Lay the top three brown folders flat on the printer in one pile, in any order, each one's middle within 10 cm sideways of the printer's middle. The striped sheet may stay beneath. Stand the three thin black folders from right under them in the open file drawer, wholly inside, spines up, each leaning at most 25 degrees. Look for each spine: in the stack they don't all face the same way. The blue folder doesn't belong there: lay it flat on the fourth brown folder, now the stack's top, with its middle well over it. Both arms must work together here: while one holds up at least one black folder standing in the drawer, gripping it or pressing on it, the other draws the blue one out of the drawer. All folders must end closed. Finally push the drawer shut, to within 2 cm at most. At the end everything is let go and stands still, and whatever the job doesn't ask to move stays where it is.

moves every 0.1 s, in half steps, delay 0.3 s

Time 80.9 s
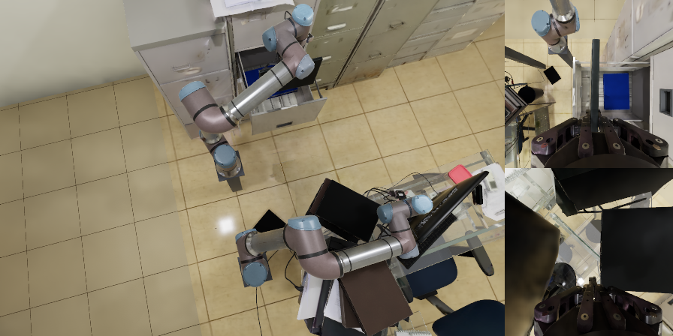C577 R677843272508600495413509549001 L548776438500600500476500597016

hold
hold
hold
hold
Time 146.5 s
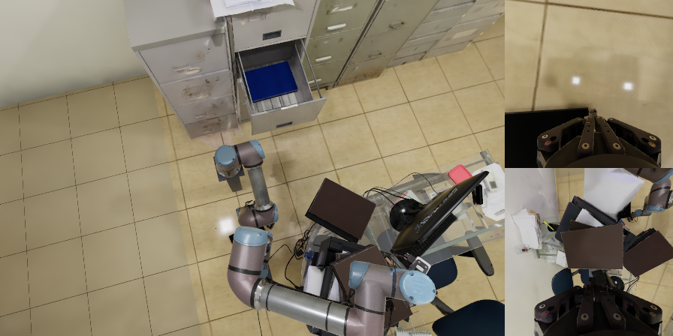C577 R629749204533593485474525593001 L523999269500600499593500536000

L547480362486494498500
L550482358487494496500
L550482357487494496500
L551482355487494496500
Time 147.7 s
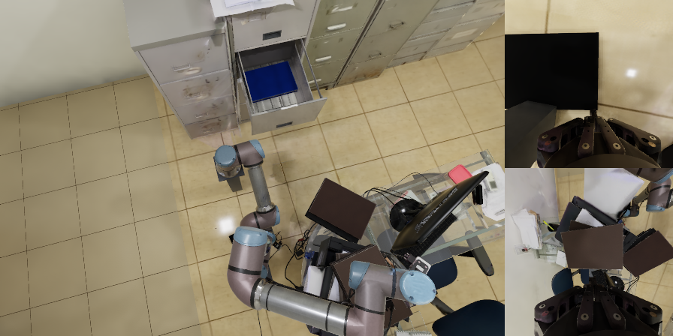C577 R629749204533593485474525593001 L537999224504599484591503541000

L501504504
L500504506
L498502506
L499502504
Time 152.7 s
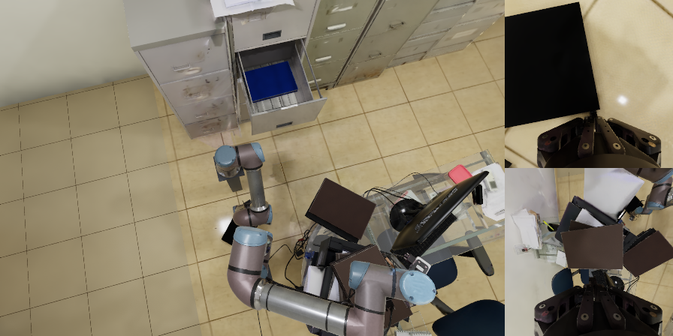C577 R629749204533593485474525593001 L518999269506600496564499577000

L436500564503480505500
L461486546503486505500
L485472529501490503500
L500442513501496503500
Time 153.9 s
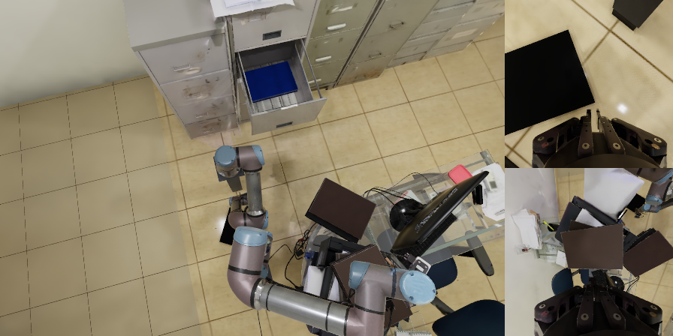C577 R629749204533593485474525593001 L506999281499600498563502578012

L454476425492600527528
L455476423492600527530
L453476421492602527529
L455476423492600527529
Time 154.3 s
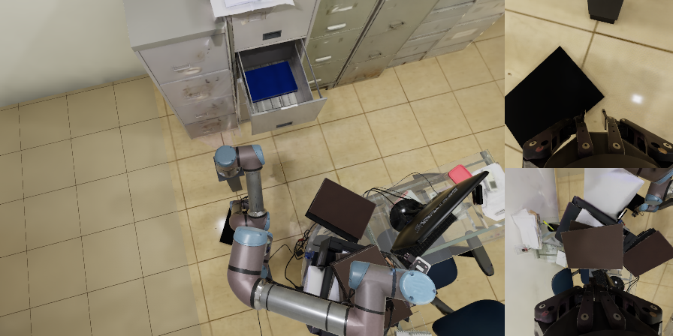C577 R629749204533593485474525593001 L501999273489599498586510549037

L456476424492598527527
L462478432493586523522
L468482440494574519520
L478486457494550513508
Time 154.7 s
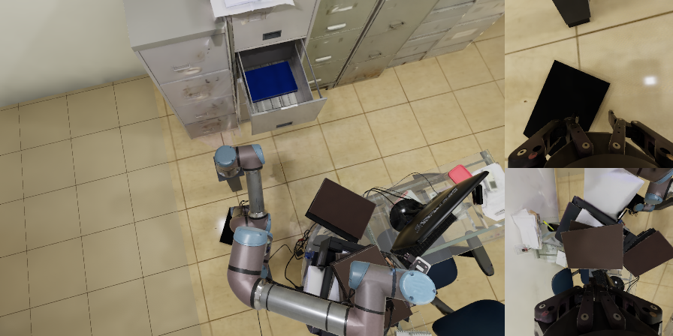C577 R629749204533593485474525593001 L495999265478597502597522509066

L486490471495532509507
L491494481496518505500
L496496486499508504500
L497496489
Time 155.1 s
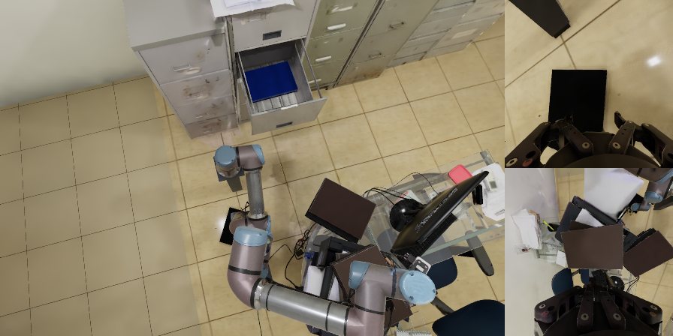C577 R629749204533593485474525593001 L491999259471595508593530478087

L499498491
L500498492
L502498494
hold
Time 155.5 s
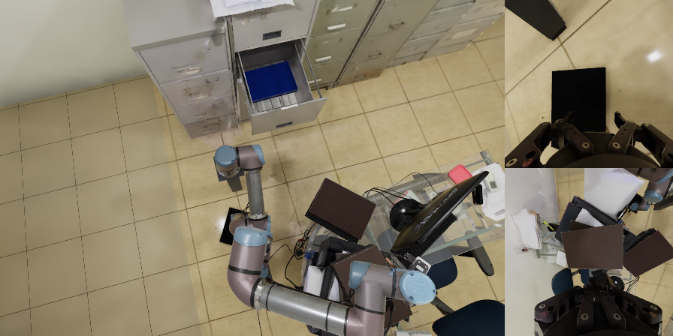C577 R629749204533593485474525593001 L490999257470595509591531473087

hold
hold
hold
hold
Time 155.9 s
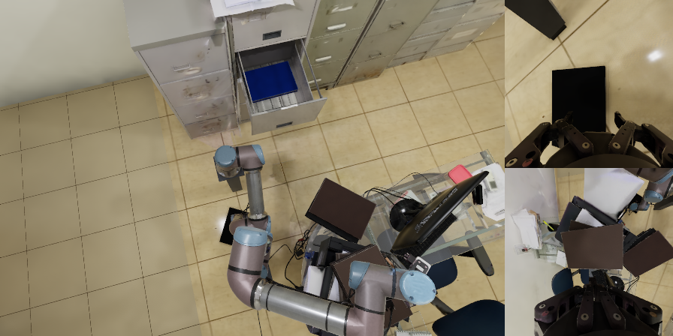C577 R629749204533593485474525593001 L490999256470595509591532473087

L495512496503500509500
L488524490506500523500
L479544481512500541500
L472562477516500555500
L472566477516498555500
L475564480514498550500
L481556488510498535500
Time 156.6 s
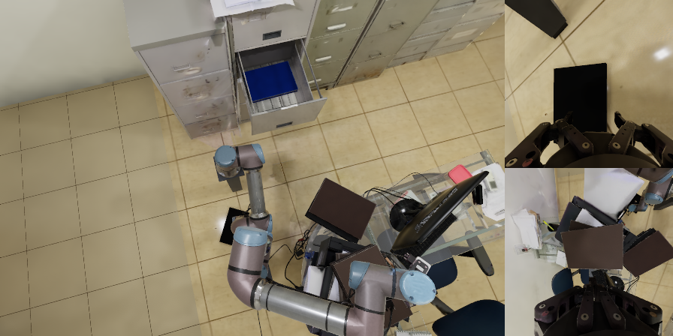C577 R629749204533593485474525593001 L489999254462592511588539474087

L485550495507500523500
L487544500505500512500
L490542505502500507500
L492532506
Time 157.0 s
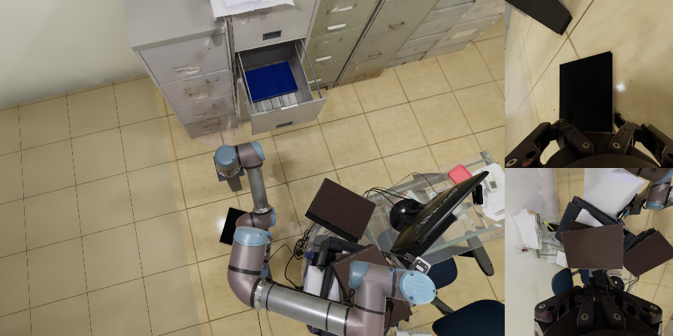C577 R629749204533593485474525593001 L486999251444581516578558477087

L494522506
L496514507
L496508507
L498506508
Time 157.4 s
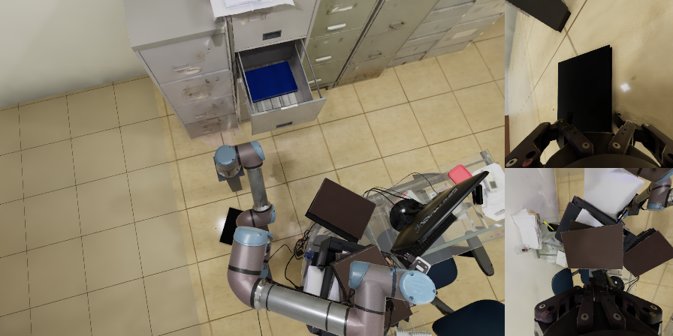C577 R629749204533593485474525593001 L485999251441579517576561478087

L498504508
L498504506
L499502504
hold
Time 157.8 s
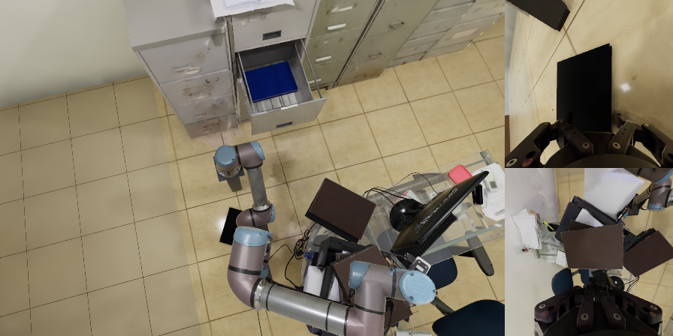C577 R629749204533593485474525593001 L485999251441579517576561478087

hold
hold
hold
L494498500
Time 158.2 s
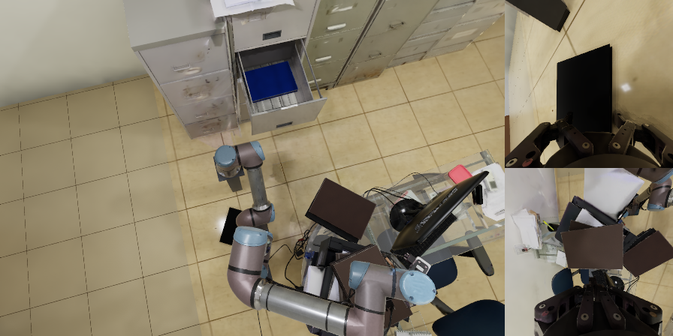C577 R629749204533593485474525593001 L485999252441579517576562478087

L489498503
L482498505
L478498504
L478498504
L480498502
L485498502
L490498499
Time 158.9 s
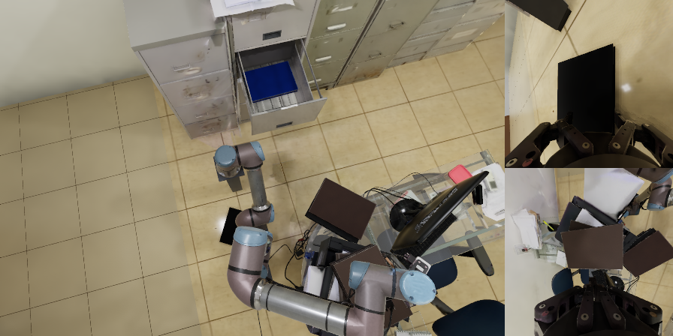C577 R629749204533593485474525593001 L483999253441579517576562478087

L492494500
L492488500
L492482500
L493476496
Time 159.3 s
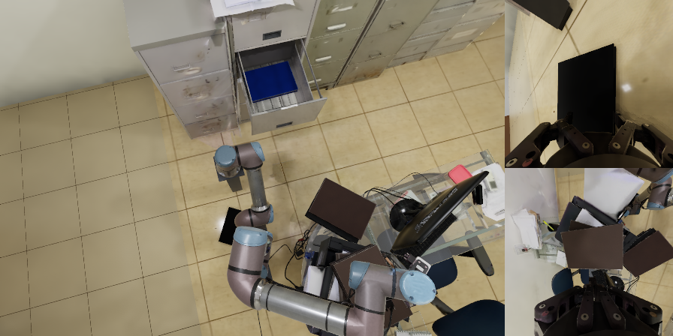C577 R629749204533593485474525593001 L481999253441579517576562478087

L493470496
L493468496
L493464496
L493460496499500497500
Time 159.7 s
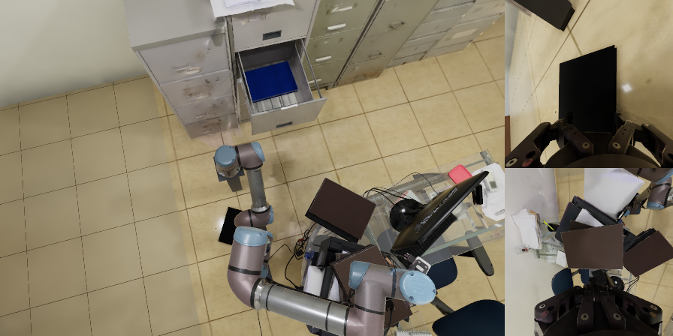C577 R629749204533593485474525593001 L480999254441579517576562478087

L490458497
L490456497499500496500
L492466498
L495476496
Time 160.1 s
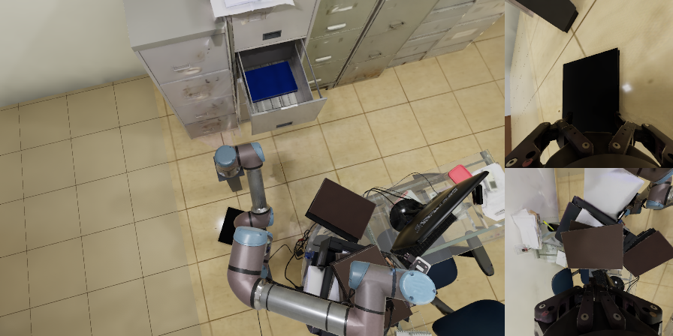C577 R629749204533593485474525593001 L479999254441579517576562478087

L497486495
L500492494
L500496494
L501498496
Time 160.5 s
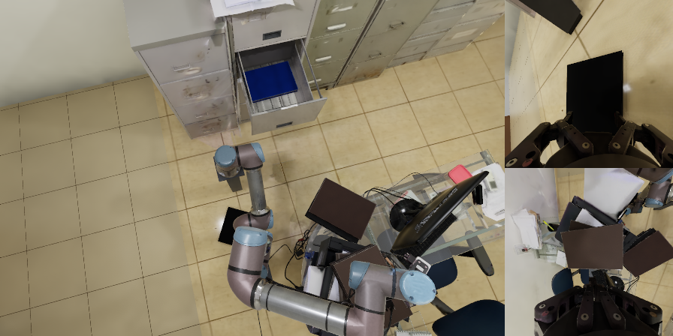C577 R629749204533593485474525593001 L478999254442580517577561478087

hold
hold
hold
hold
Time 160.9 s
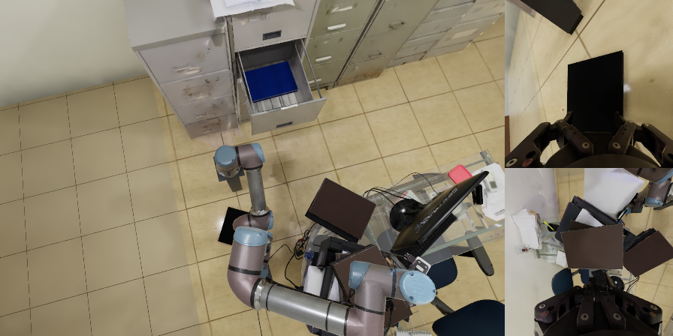C577 R629749204533593485474525593001 L478999254442580517577560478087

L516510496501500509500
L530520492505500518500
L531530495506500521500
L530538497507500523500
L519540500506500521500
L508540502505500516500
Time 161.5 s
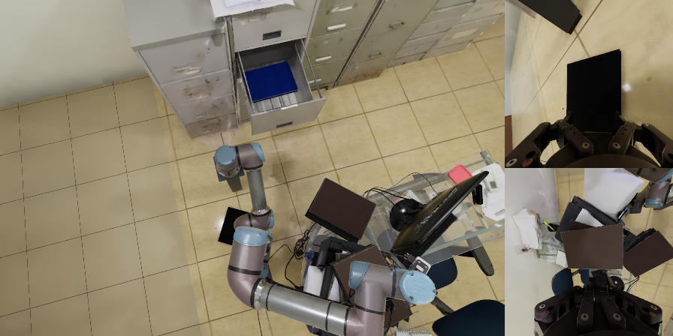C577 R629749204533593485474525593001 L480999252440578517575562478087

L498540506504500514500
L494538506503500509500
L487530509502500507500
L482520509
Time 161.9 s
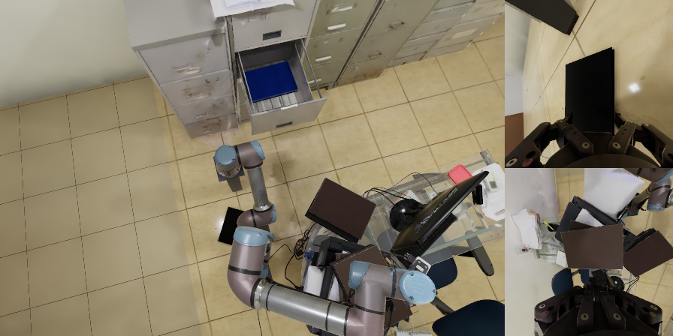C577 R629749204533593485474525593001 L483999251434572519569569480087

L480512511
L477506512
L477504512
L477502512
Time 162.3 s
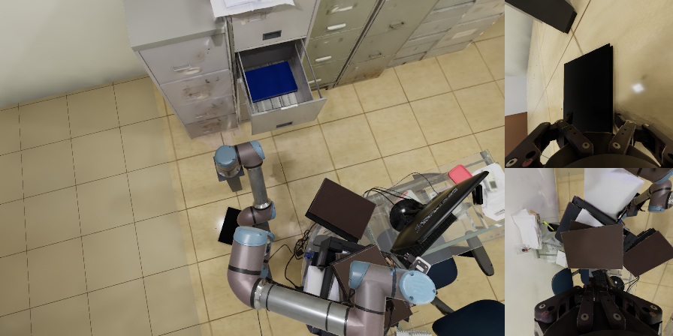C577 R629749204533593485474525593001 L482999252431570520567571480087

L482502511
L486502510
L491502508
L494502506
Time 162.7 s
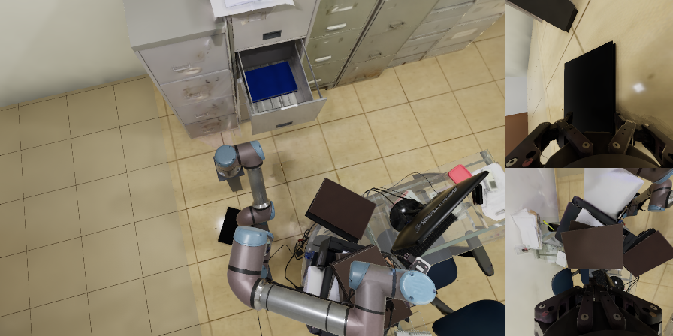C577 R629749204533593485474525593001 L480999252431570520567572480087

L496502507
L496502507
L498502508
L498502506
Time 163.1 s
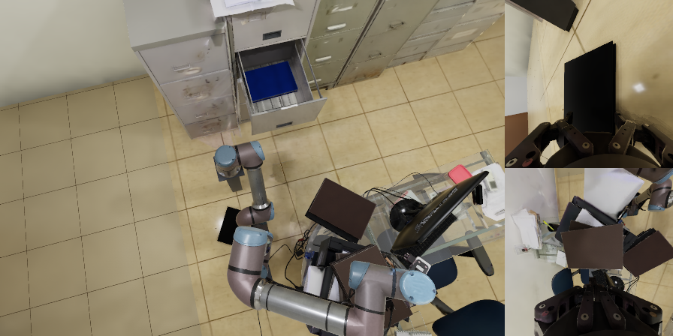C577 R629749204533593485474525593001 L479999253431570520567572480087

L499502504
L501502504
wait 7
L499498504
L496496505
L496494505
L495492503
L499492497
L500492494
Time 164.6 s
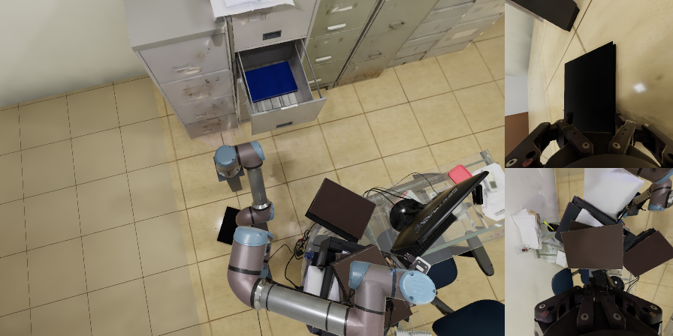C577 R629749204533593485474525593001 L478999254431569520567572480087

L501494490
L503494490
L503496490
L503496490
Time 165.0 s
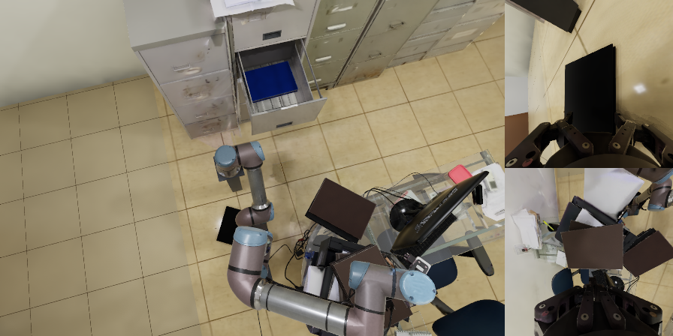C577 R629749204533593485474525593001 L477999255431569520567572481087

L503496490
L502496492
L502498494
hold
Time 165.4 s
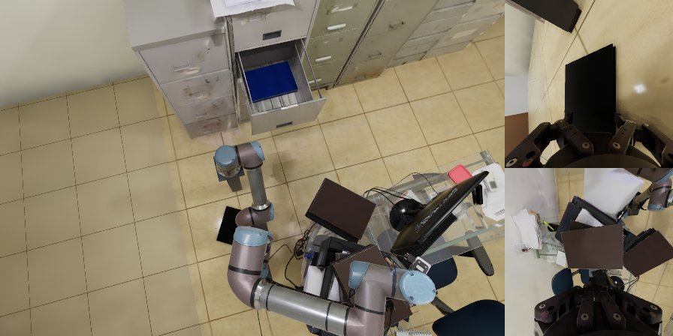C577 R629749204533593485474525593001 L477999255431569520567572481087

hold
hold
hold
L497504503
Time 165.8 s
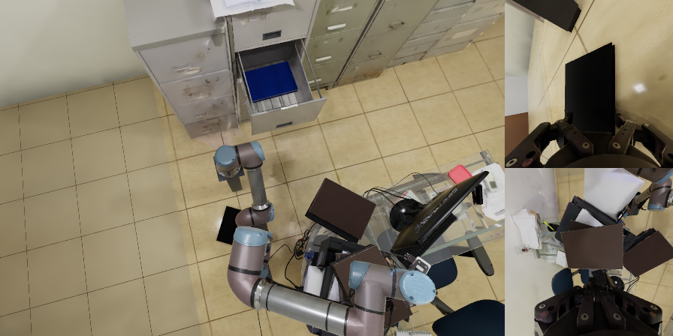C577 R629749204533593485474525593001 L477999253431570520567572480087

L495506503
L492506506
L487506509
L484506510
L484504510
L482504511
L481502513
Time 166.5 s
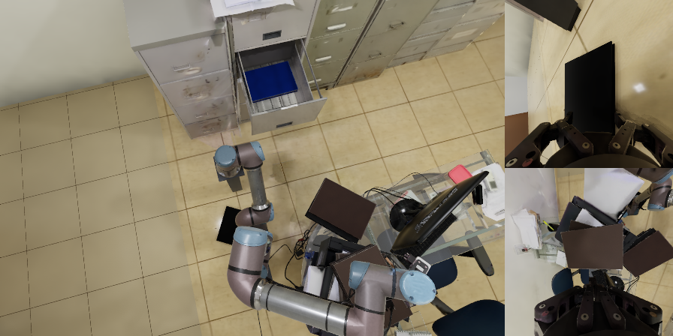C577 R629749204533593485474525593001 L477999253431570520567572480087

L486502512
L488502511
L493502510
L495502509
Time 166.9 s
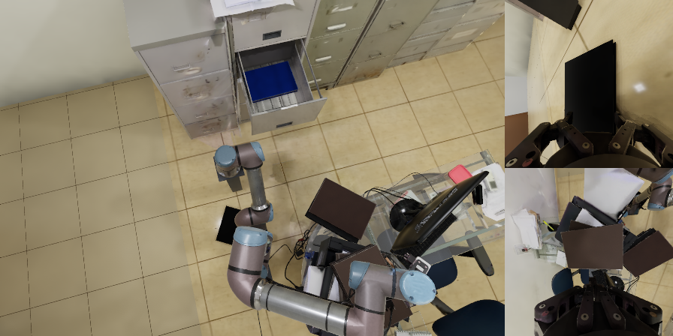C577 R629749204533593485474525593001 L475999253431570520567571480087

L495502509
L496502507
L496502507
L498502508
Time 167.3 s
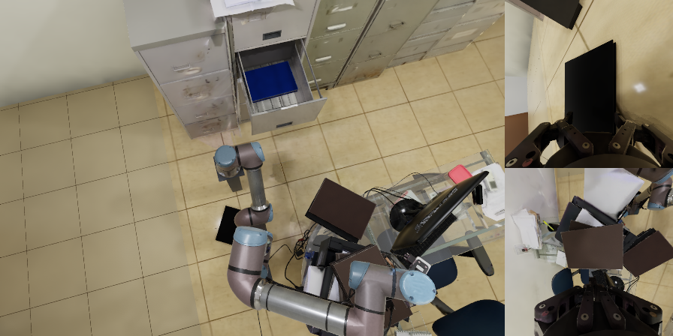C577 R629749204533593485474525593001 L475999254431570520567572480087

L498502506
hold
hold
hold
hold
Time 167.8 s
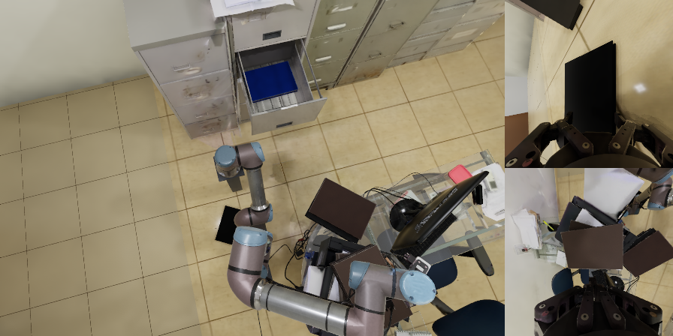C577 R629749204533593485474525593001 L474999255431570520567572480087

hold
R498512520501498503500 L514490494
R493524542503494505500 L528482490
R487552588505490510500 L537482474494494500481
R480574628506486514500 L543484455487488502481
R469596668509480519500 L541492441480480502460
R460612697510476522500 L538500432476476503460
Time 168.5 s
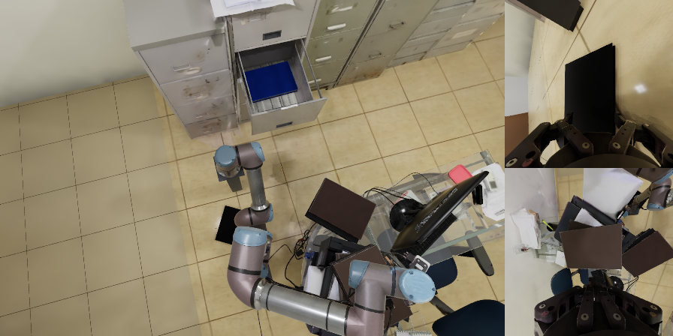C577 R629750206533593485473524593001 L475999255431569520567572481087

R444620715509474524500 L534506429472472504460
R433622724509472524500 L534512431472472504460
R417620728507472523500 L533512428470472503460
R405614728508472521500 L532512430472472504460
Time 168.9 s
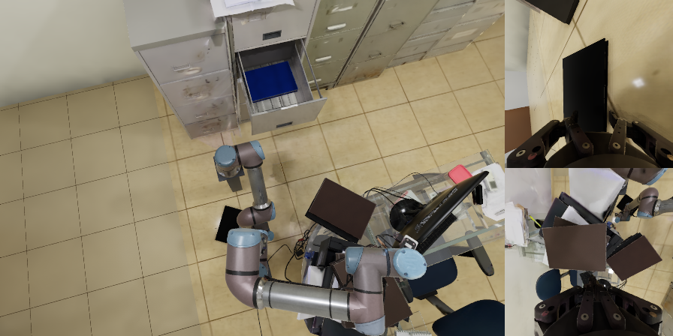C577 R626760224527596491465519592001 L480999249429570511567571480061

R389608725506472521500 L522508448478478504466
R375602721505472518500 L515504465485486502472
R362596717503472518500 L510502480491492501485
R353590712502472515500 L505500489496496501493
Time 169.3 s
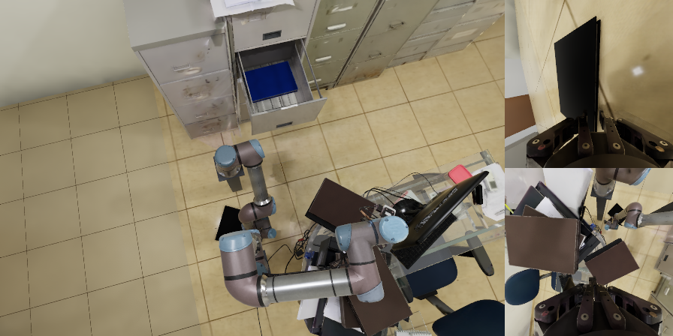C577 R617774251518598497453512587001 L483999241428569494569570480021

R341584704502472515500 L504500493
R330580699502470513500 L504498495
R315574686501470511500 L503498497
R302570675501470511500
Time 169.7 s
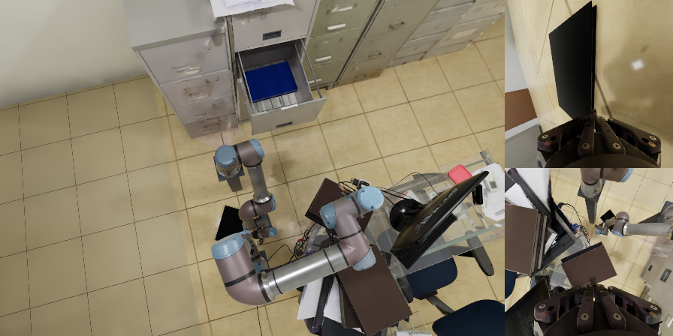C577 R601786278511599500442506581001 L485999238428568488569570480000

R287562656500470508500 L496506501
R276556642500472508500 L489512503
R264548622500472506500 L482518505
R254540606498472506500 L477522507
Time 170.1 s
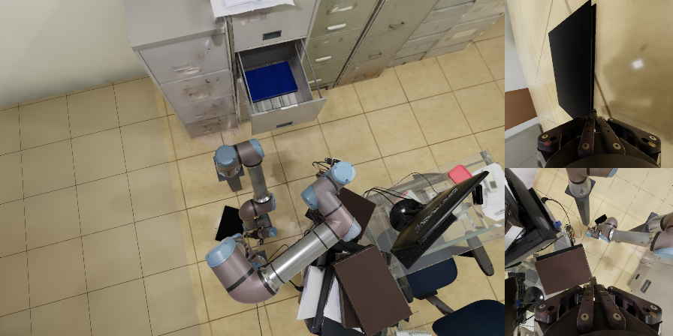C577 R580795301506600502432503574001 L485999237428568487569570480000

R245534587499474504500 L475520507
R239528572499474504500 L474516509
R235524559499474502500 L479512506
R233522552499474502500 L486508506
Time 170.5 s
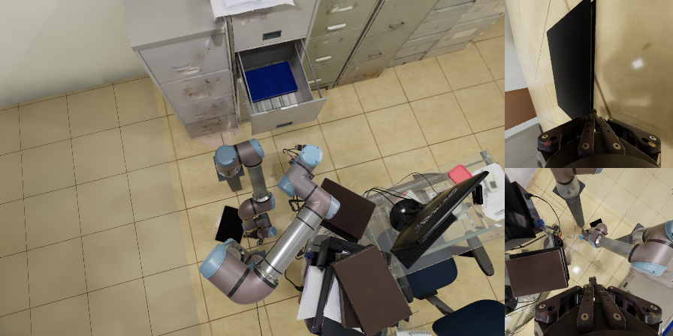C577 R552801317503600502424501565001 L484999238428568487569569480000

R231522537497474501500 L491504503
R229522523497474501500 L495502503
R229524504497474501500 L495502503
R230522488499474502500 L497502503
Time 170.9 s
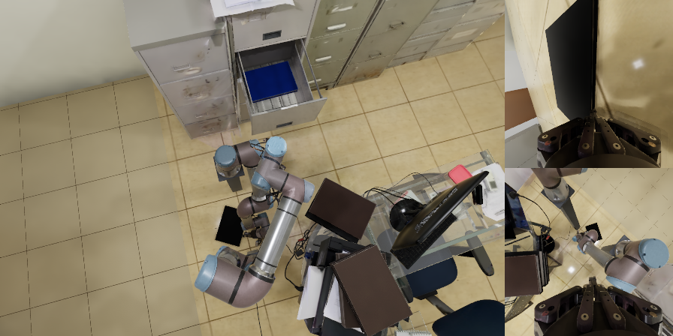C577 R521804325502600502417500556001 L481999238428568487569570480000

R232524466500476500500 L497502501
R236526448500476500500 L497500501
R240530426498476499500
R247530410498476499500
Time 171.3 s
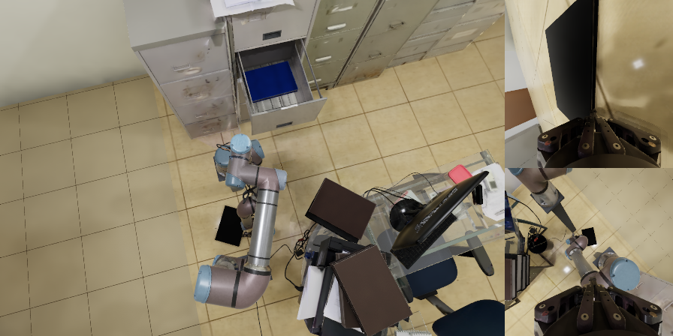C577 R488806327501600502412500547001 L481999238428568487569570480000

R252534396498476499500
R256536387498478499500
R263550379500480500500 L503498497
R269560372500480500500 L504498495
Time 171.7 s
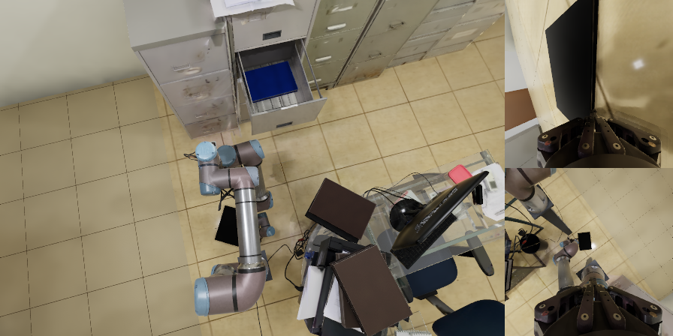C577 R457809319501600501407500538001 L480999239428568487569570480000

R282584366500482500500 L504498495
R291602362499484497500 L503500497
R311628358499488497500
R327648357499490496500
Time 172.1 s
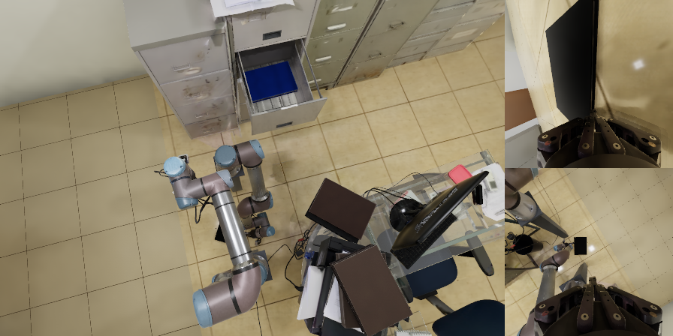C577 R428815305501600501404500529001 L480999239428568487569570480000

R348670355501492496500
R366686356501494496500
R385688362 L496502505
R400688371 L496502505
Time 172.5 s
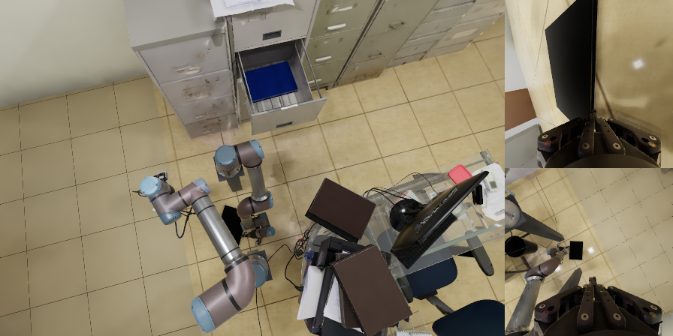C577 R404829289502600501403501524001 L481999238428568487569569480000

R420660392501500496500 L496502505
R438634410 L497500503
R458592439
R476558461
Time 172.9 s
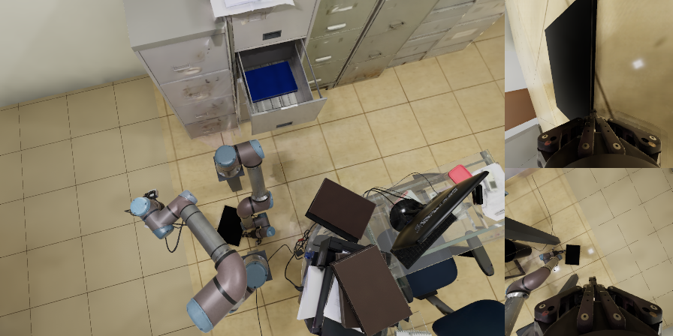C577 R389851273503600501402503522001 L481999238428568487569569480000

R488532479
R495516490 L501498496
R497508495 L502498494
R499504497 L502498494
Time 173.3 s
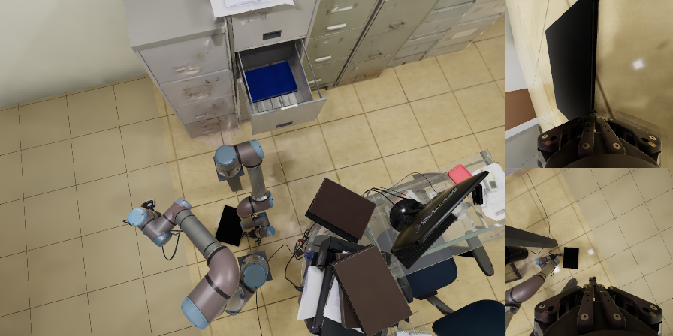C577 R383864264504600502403504522001 L480999239428568487569570480000

L502498494
L502498494
L501498496
hold
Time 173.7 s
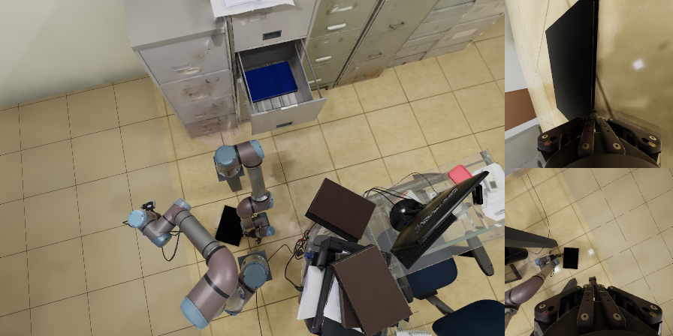C577 R382865263504600502403504522001 L480999239428568487569570480000

hold
hold
hold
hold
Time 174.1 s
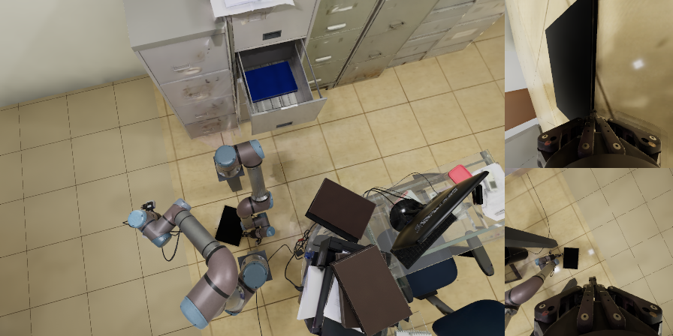C577 R382865263504600502403504522001 L481999238428568487569570480000

R504524499
R508548496501500496500
R514600494502500492500
R519644491504500489500
R525688487505498485500
R530720484505498483500
R533740483506498481500
